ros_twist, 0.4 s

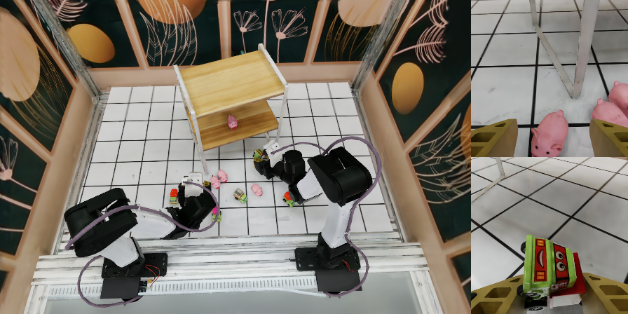R 363 -119 46, 73 58 -37, 62 -79 -1, 35. L 255 114 60, 91 -2 -41, -3 -100 -1, 51. Camera -178 -9 967, 51 -2 -86, -3 -100 0

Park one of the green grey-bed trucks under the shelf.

right_twist: {linear: {x: -0.042, y: -0.068, z: 0.051}, angular: {x: -0.39, y: 0.46, z: 0.08}}
right_gripper: {position: 0.029}
left_twist: {linear: {x: 0.000, y: 0.000, z: 0.000}, angular: {x: 0.00, y: 0.00, z: 0.00}}
left_gripper: {position: 0.051}
